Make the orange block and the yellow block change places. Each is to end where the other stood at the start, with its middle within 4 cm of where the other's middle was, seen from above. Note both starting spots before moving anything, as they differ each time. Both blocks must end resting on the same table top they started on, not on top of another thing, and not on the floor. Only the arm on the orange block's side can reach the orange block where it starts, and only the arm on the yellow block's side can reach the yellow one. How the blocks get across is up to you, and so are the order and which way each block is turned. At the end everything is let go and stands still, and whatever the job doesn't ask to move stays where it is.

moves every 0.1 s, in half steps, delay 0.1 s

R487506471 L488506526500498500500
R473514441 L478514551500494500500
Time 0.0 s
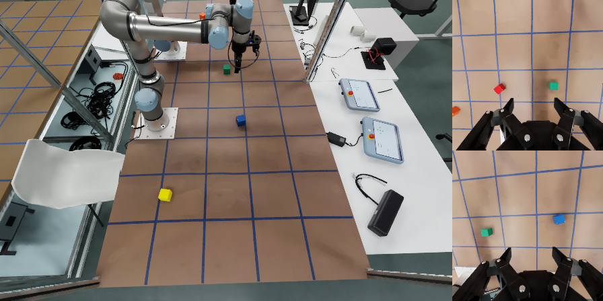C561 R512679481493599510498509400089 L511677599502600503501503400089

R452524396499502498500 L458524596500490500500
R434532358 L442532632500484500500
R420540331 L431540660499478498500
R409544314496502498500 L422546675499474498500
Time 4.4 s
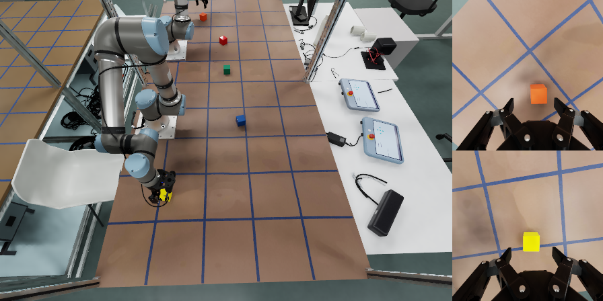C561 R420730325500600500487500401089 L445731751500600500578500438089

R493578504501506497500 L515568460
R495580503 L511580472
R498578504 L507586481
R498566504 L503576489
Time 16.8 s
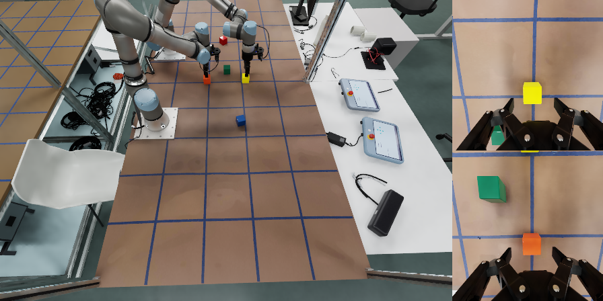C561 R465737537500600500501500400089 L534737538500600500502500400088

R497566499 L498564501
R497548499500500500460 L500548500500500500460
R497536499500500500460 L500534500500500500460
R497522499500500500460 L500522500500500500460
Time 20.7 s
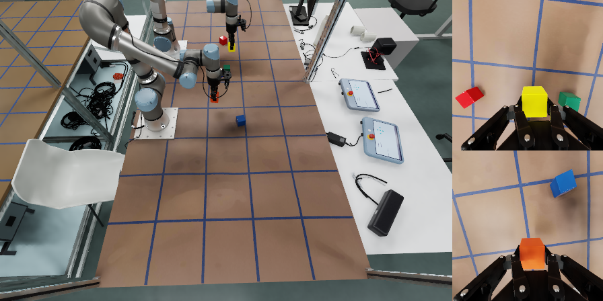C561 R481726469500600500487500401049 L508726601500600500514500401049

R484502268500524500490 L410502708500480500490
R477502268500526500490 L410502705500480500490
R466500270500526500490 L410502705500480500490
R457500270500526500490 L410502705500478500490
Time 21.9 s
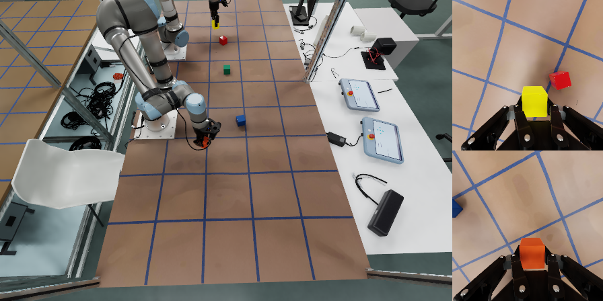C561 R466726388500600500457500410049 L476726677500600500538500408049

R378500298500520500490 L410502708500484500490
R371498302500518500490 L409500711500486500490
R364500309498516501490 L409502711500486500490
R357502313498516501490 L409504711500488500490
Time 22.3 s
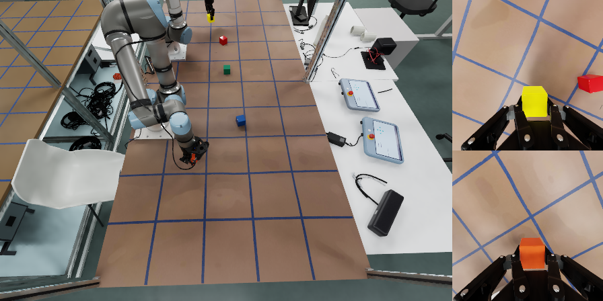C561 R452726364500600500449500414049 L466726702500600500544500410049

R351512319498512501490 L410516708500490500490
R347520324500508500490 L411526707
R353542341 L419548689
R363562357 L426568670
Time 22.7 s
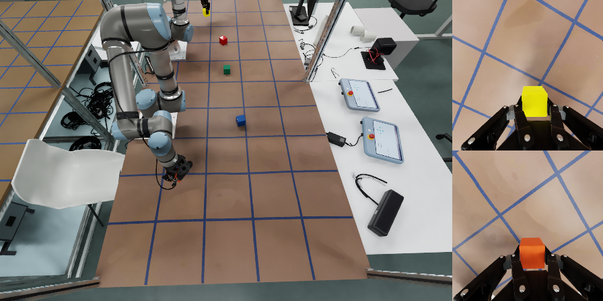C561 R435727342499600500445499417049 L456727726500600500548500412049

R395584393 L445588628
R423600425 L461602590
R452596457 L476598552
R472588477 L487588529
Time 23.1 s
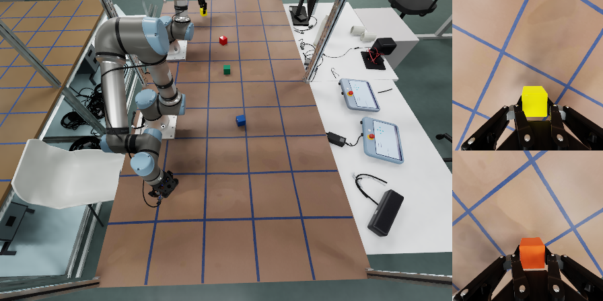C561 R422736327500600500444500417049 L448736743500600500549500413049

R486568492 L494568513
R492550498 L498550504
R496530500 L498532501
R497518502 L500520500
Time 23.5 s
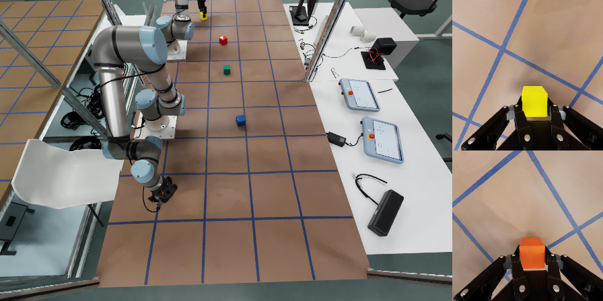C561 R420745325500600500444499417049 L447745746500600500549500413049

R499510503 L500512500
R499506503 L500508500
R499504503 L500504500
hold
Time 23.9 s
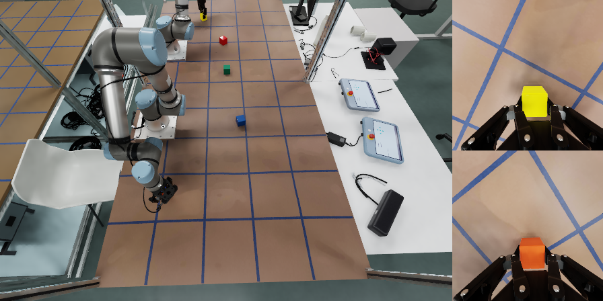C561 R420746325500600500444499417049 L447746746500600500549500413049

hold
hold
hold
R498498501500500500540 L500496500500500500540
R498494501500500500540 L500494500500500500540
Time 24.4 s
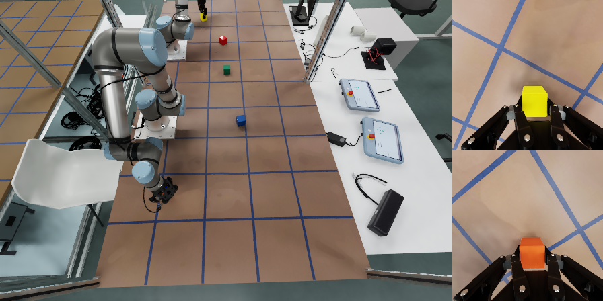C561 R420746325500600500444500417049 L447747746500600500549500413049

R498476501500500500540 L500476500500500500540
R500458500500500500540 L500458500500500500540
R499424498500500500532 L501422502500500500534
R500392496498500501516 L501392502500500500517
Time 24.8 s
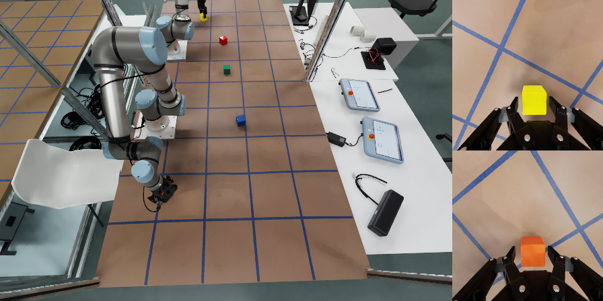C561 R419745326500600500444500417081 L447745746500600500549500413079

R500378496 L501378502
R500370496 L500372500
R501386497 L500388500
R501402497 L500404500
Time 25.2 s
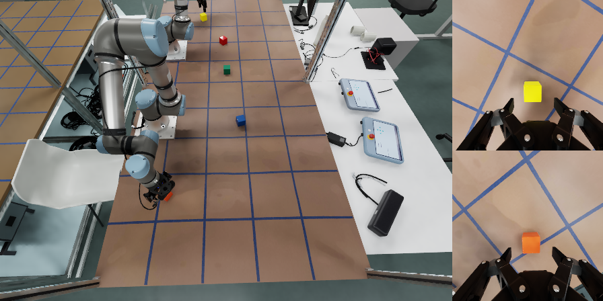C561 R419732326500600500444500417089 L447732746500600499549500413088

R501432497 L498432501
R501456497 L498456501
R501474497 L498476501
R499484498 L501486502
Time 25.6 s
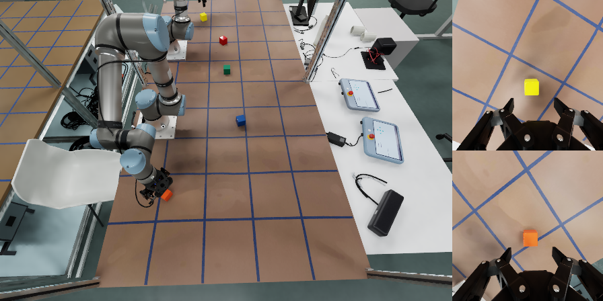C561 R420723326499600500444500417089 L447723746500600499549500413088

R499490498 L501492502
R499496498 L501496502
hold
hold
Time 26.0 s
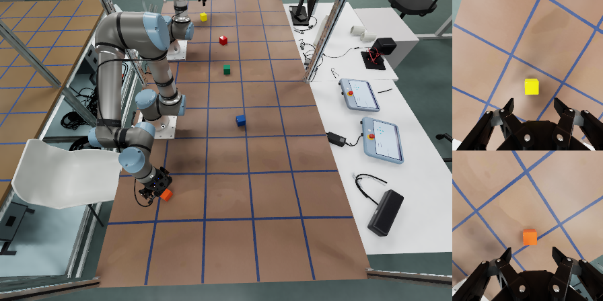C561 R419721325499600500444499417089 L447721746500600500549500413088

R499504498
R500504500
R500504500
R500504500
R501504502
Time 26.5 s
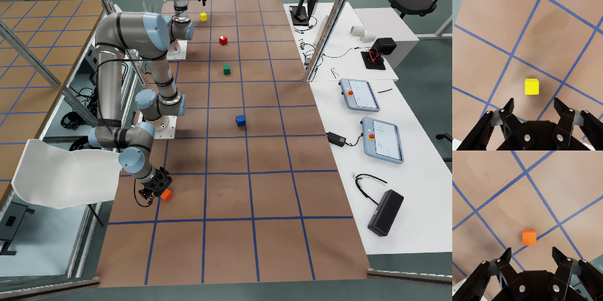C561 R419721325499600499444499417089 L447721746500600500549500413088

hold
hold
hold
hold
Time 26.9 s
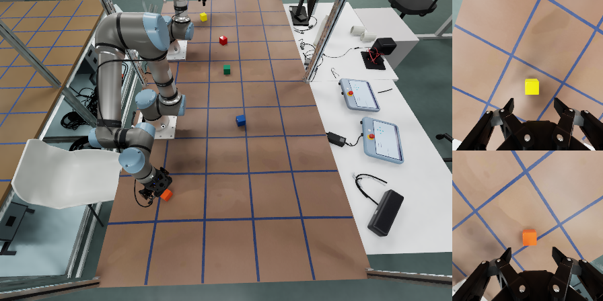C561 R419721325499600500444499417089 L447721746500600500549500413088

hold
hold
hold
hold
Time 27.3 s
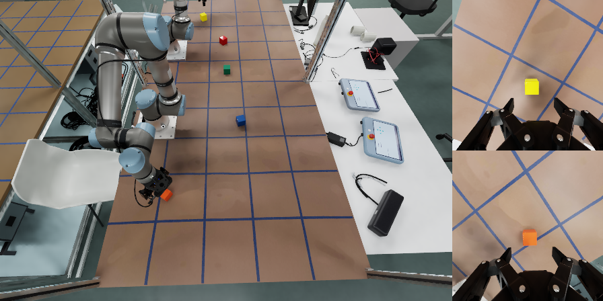C561 R419721325499600500444499417089 L447721746500600500549500413088

hold
hold
hold
hold
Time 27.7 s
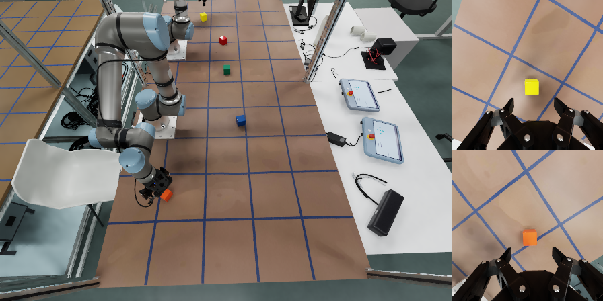C561 R419722325499600500444499417089 L447721746500600500549500413088

hold
hold
hold
hold
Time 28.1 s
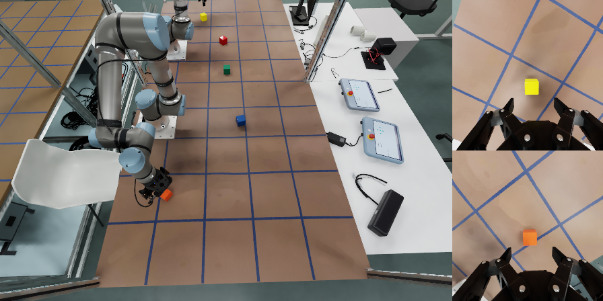C561 R419721325499600500444499417089 L447721746500600500549500413088

done
